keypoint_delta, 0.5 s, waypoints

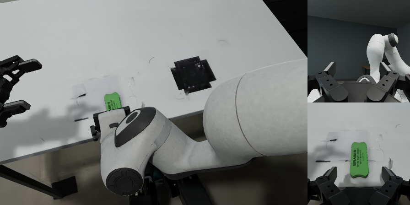R -118 690 353, -19 65 74, 97 0 26, 85. L -222 369 259, 95 -31 4, 3 -4 -100, 85. Camera 769, 0 86 51, 100 0 0

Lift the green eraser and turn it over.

R492534531500500501500500501 L501501499500499501499499501
